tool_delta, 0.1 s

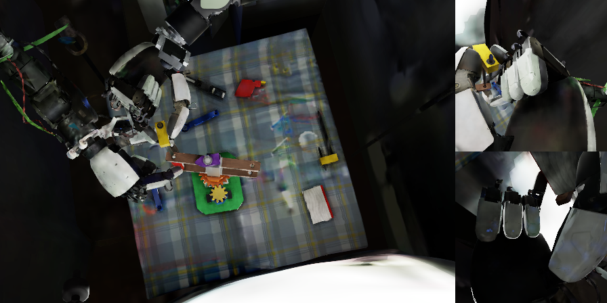R -109 955 185, 97 -2 22, -23 -12 97, 45, tips 38 110 73, 40 39 80, 22 77 8, 37 76 -6, 51 75 -20. L -104 780 185, 24 50 -83, -96 1 -27, 14, tips 45 -88 66, 42 -46 68, 27 -70 9, 41 -69 -5, 55 -66 -17. Camera 1104, 0 98 20, 100 0 0

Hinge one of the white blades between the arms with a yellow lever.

R500500500500500500483t500501500i500500500 L497501504499500499486t500500500i500501500
